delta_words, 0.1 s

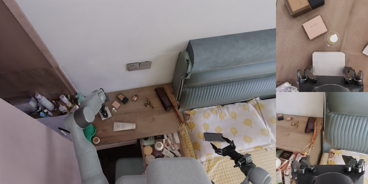R 497 1162 244, -34 59 73, 91 1 42, 89. L -276 1336 497, 1 100 1, 43 0 -90, 80. Camera 1361, -1 89 46, 100 1 0

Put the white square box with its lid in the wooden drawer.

L right 1 up 10 near 5 tipaway 0 close 5
